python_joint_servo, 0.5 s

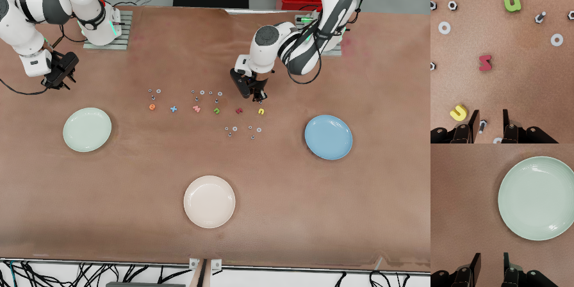R joints 6 -23 -7 -160 -5 139 -59, 361 -530 174, 0 1 -100, 88 -47 0, 32. L joints -21 14 -22 -141 16 152 4, 335 185 62, 3 1 -100, -89 -46 -3, 33. Camera 870 25 1033, -31 0 -95, -2 100 1
right.servo_j([0.106, -0.404, -0.126, -2.801, -0.079, 2.419, -1.037])
right.gripper.move(0.032)
left.servo_j([-0.375, 0.239, -0.389, -2.463, 0.279, 2.661, 0.064])
left.gripper.move(0.033)

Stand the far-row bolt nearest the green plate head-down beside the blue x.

left.servo_j([-0.366, 0.408, -0.369, -2.192, 0.271, 2.538, 0.134])
left.gripper.move(0.032)
